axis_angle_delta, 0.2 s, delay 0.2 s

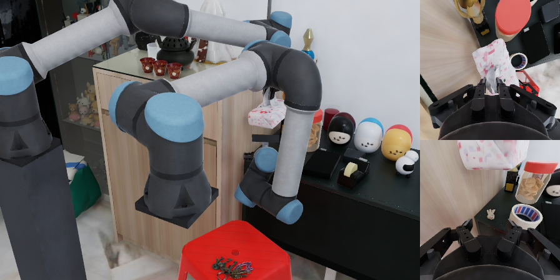R 647 -193 218, 79 38 -48, 43 -90 -1, 77. L 781 -152 412, 3 11 -99, -42 -90 -11, 21. Camera -674 -705 1048, 77 43 -48, 48 -87 0

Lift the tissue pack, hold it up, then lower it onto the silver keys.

right position: -2.0 -1.3 1.9; rotation: 0.03 -0.29 0.96 1.7; gripper: 8.5
left position: 0.0 0.0 0.0; gripper: 0.0
